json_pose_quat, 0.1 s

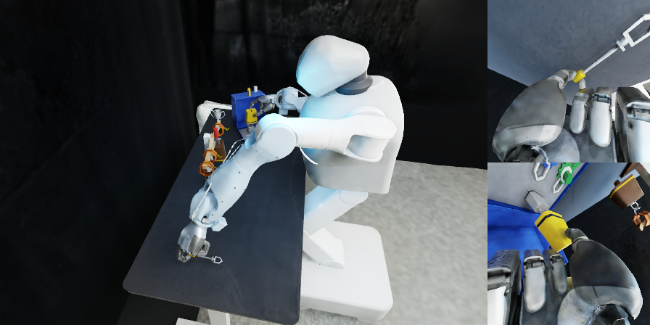R 380 -397 128, 59 24 -77, -37 93 1, 36, tips -55 -71 199, -53 -116 200, -27 -76 98, -7 -80 92, 11 -87 83. L 548 417 42, -1 -4 -100, 27 96 -4, 14, tips -44 85 193, -44 108 194, -22 76 100, -3 78 94, 16 85 83. Camera 309 932 973, 7 -74 -67, -100 -10 0
{"right": {"position": [0.380, -0.397, 0.128], "rotation": [0.334, -0.177, 0.923, 0.067], "gripper": 0.036, "thumb": [-0.055, -0.071, 0.199], "index": [-0.053, -0.116, 0.200], "middle": [-0.027, -0.076, 0.098], "ring": [-0.007, -0.080, 0.092], "little": [0.011, -0.087, 0.083]}, "left": {"position": [0.548, 0.417, 0.042], "rotation": [0.004, -0.134, -0.991, 0.019], "gripper": 0.014, "thumb": [-0.044, 0.085, 0.193], "index": [-0.044, 0.108, 0.194], "middle": [-0.022, 0.076, 0.100], "ring": [-0.003, 0.078, 0.094], "little": [0.016, 0.085, 0.083]}}

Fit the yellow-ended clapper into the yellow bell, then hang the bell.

{"right": {"position": [0.380, -0.397, 0.132], "gripper": 0.000}, "left": {"gripper": 0.000}}
